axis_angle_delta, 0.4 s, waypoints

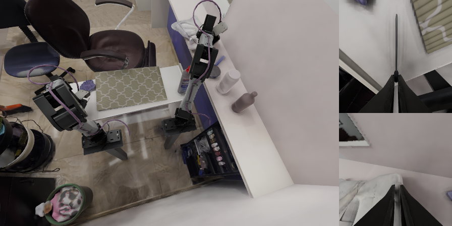R 463 -578 235, 41 -79 -45, -91 -34 -23, 9. L 192 319 50, -1 0 -100, -49 -87 1, 5. Camera -255 7 888, 35 -20 -91, -25 -96 12

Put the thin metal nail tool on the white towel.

right position: 0.4 0.0 3.6; rotation: -0.54 -0.84 0.05 6.1; gripper: 0.0
left position: 0.1 0.0 0.0; rotation: 0.62 -0.06 0.78 0.3; gripper: 0.0
